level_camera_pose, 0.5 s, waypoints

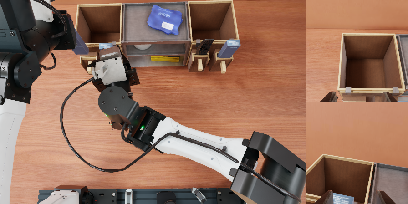R -111 498 298, -21 3 98, 98 -7 21, 34. L -209 413 328, 0 58 81, 100 -2 1, 34. Camera 783, -2 95 32, 100 2 0
R472625325479503598598493521034 L448603332500558581600498501034

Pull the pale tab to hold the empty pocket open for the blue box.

R450648319487502599599497513034 L447602332500558581600498502000
